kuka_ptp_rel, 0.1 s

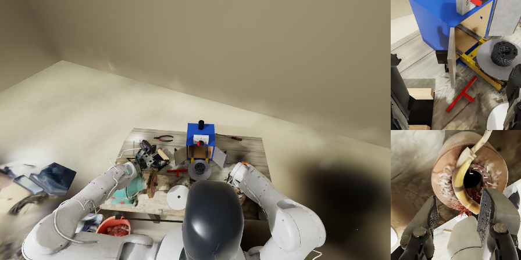R joints 85 -89 -76 -117 125 39 27, 354 -195 143, 12 -9 -99, -59 -81 0, 42. L joints -101 -41 107 -122 -19 -23 19, 457 242 296, 73 -64 -24, -66 -75 0, 99. Camera -42 31 1106, 65 4 -76, 9 -100 2

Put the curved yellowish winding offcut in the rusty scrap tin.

R: PTP_REL {A1 -0.31, A2 -0.02, A3 -0.08, A4 -0.07, A5 -0.02, A6 -0.19, A7 -0.19}
R: GRIP(41.7)
L: GRIP(99.8)
